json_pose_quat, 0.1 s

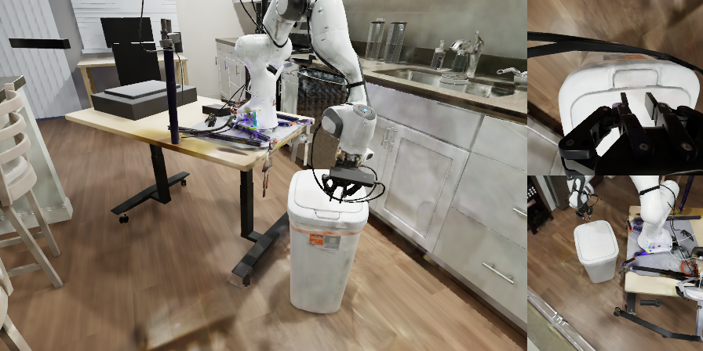R 458 -264 -268, -16 7 -98, -93 -36 12, 30. Camera 689 -1147 314, -45 75 -49, 86 52 0
{"arm": {"position": [0.458, -0.264, -0.268], "rotation": [0.015, 0.819, -0.567, -0.087], "gripper": 0.030}}

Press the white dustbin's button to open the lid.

{"arm": {"position": [0.442, -0.278, -0.267], "rotation": [0.013, 0.824, -0.558, -0.103], "gripper": 0.029}}
